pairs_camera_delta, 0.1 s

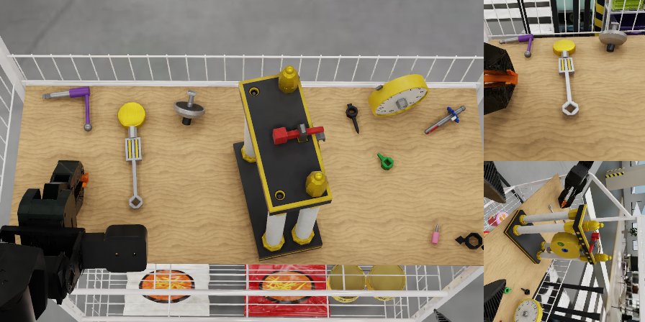R 230 125 853, -72 -44 54, 65 -71 28, 90. L -225 18 1052, 4 -43 90, -2 90 43, 1. Camera 1025, 0 -35 -94

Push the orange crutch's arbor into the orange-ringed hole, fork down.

R: position x=+0 y=+0 z=+0 rotation rx=+0.0 ry=+0.1 rz=+0.0 grip=-1 | L: position x=+1 y=+0 z=+1 rotation rx=+0.0 ry=+0.0 rz=+0.0 grip=+28
